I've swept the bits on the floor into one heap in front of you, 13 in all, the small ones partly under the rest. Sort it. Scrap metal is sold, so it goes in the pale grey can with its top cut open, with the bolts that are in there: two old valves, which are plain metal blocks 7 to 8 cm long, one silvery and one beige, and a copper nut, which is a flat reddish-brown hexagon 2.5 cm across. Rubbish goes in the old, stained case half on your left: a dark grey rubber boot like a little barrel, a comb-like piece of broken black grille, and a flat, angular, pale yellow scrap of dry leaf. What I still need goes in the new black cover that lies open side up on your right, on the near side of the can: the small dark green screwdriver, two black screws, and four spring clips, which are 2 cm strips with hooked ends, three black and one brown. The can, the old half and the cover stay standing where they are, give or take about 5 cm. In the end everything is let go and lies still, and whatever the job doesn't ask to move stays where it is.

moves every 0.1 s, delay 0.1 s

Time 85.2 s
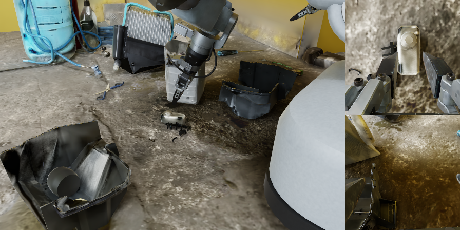C529 R610563543429559539549501587102e704477442 L503612468463592515531497595029e496512383

L499522501500500500528
L499524497499500500521
L499521495498500500506
L500517497
L501514498
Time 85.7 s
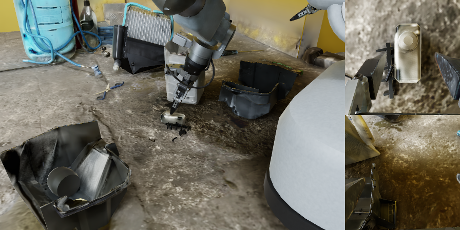C529 R610563543429559539549501587102e704477442 L503621469463592515531497595057e498514385

L500512497
L501510498
L501510498
L501509499
L501507498
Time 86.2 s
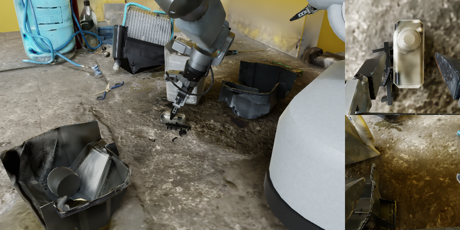C529 R610563543429559539549501587102e704477442 L502626469463592515531497595057e500516386

L501505498
L501505498
L502504499
L502503498
L502502499
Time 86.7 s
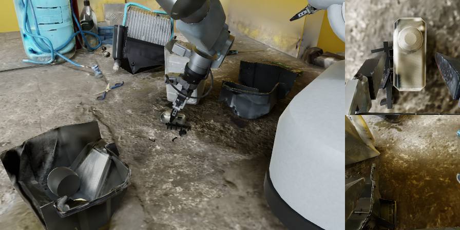C529 R610563543429559539549501587102e704477442 L502627469463592514530497595057e501516386

L502502499
L501501499
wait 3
L500500499500500500460
L500500499500500500460
L500500500500500500460
L500500500500500500465
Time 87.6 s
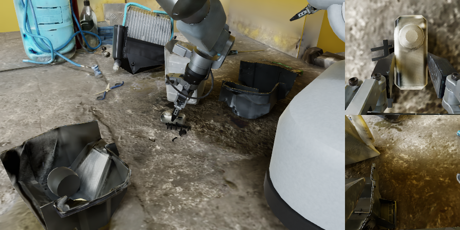C529 R610563543429559539549501587102e704477442 L503627469463592514531498595036e501516386

L500500500500500500465
L500500500500500500465
hold
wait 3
L500486500
L500472500
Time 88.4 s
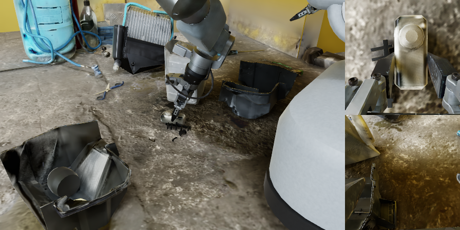C529 R610563543429559539549501587102e704477442 L503626467463592514531499595036e499515385

L500454506501503500490
L501442510502507499490
L502437514502513498490
L502437516502517497490e476477487
L502440520503518497490e478476491
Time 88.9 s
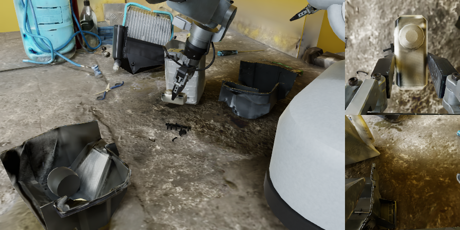C529 R610563543429559539549501587102e704477442 L503602469468593519546498589036e490506381

L503443521503518497490
L504447525502520498490
L504449528502520498490
L505453535502519498490
L505456541502519498490
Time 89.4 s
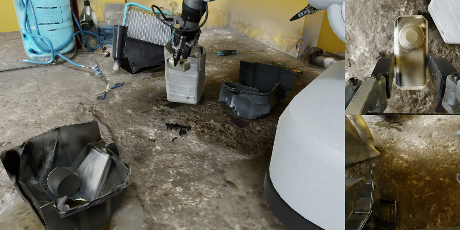C529 R610563543429559539549501587102e704477442 L506580477481594528571494570036e482496381

L506467542502515498490
L503476539502511499490
L504487537501509500490e498478532
L505490538501508500490e500476535
L503497537500506501490
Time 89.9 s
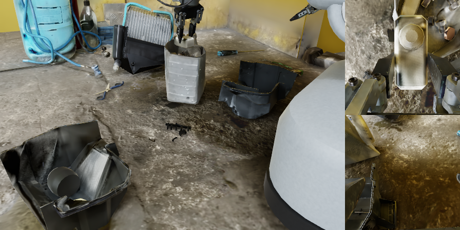C529 R610563543429559539549501587102e704477442 L511569497492594533587490549036e481487396

L502503536
L503509534
L502510530e511490530
L500509520e506487523
L496509514
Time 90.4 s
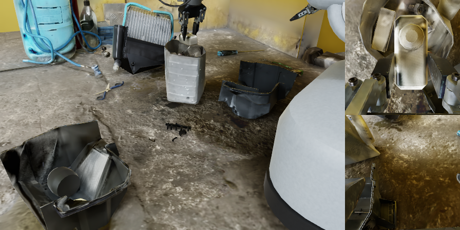C529 R610563543429559539549501587102e704477442 L514573512493594533588490547036e485484410

L496510510
L499511508
L501510507e504495509
L501508506e502492509
L498504506
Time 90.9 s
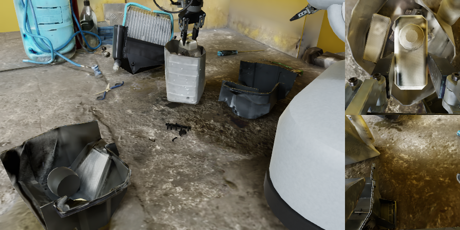C529 R610563543429559539549501587102e704477442 L514578515493594533588490547036e488483414

L497502505
L498503504
L499505503
L500506501e500496504
L500503501e500494503
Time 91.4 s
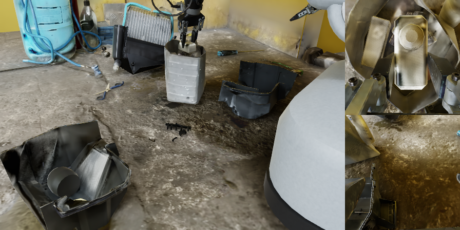C529 R610563543429559539549501587102e704477442 L514581515493594533587490547036e489482416

L498498502
L498496504
L499497503
L499497503
L499497503
L500498503
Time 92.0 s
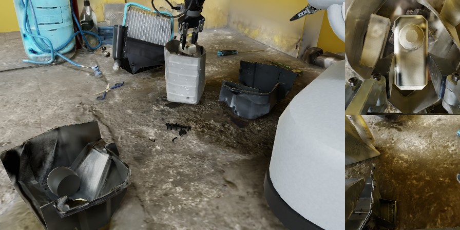C529 R610563543429559539549501587102e704477442 L513581516492594533588491547036e489481417

L500499502
hold
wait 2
L500499500500500500514
L500499500500500500511
L500500500500500500510
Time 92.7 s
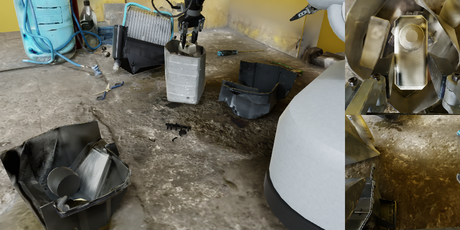C529 R610563543429559539549501587102e704477442 L513581516492594533588491547043e489481417

hold
hold
hold
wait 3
L501486497
L501472494
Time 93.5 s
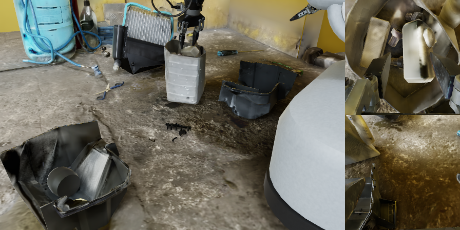C529 R610563543429559539549501587102e704477442 L514580515492594532587491548045e487480415

L499473484
L497485473
L497501464500500499500
L498506464499499499500
L498512464498497500500
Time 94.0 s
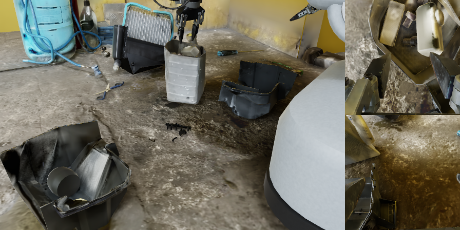C529 R610563543429559539549501587102e704477442 L511574503492594533587490549045e481478406

L499516465498495500500
L499518466498494500500
L498519466497494500500
L498520467497494499500
L497521468497494499500
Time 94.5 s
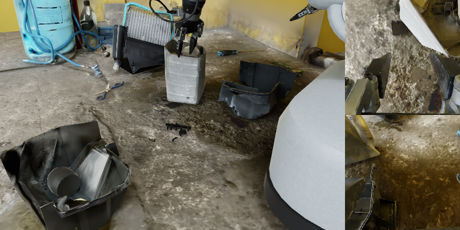C529 R610563543429559539549501587102e704477442 L510582487489595528581492559045e478481396

L496522468497493500500
L497523469497493500500e502516481
L498524469497493500500e503517480
L498524471497492499500
L498524474498493499500
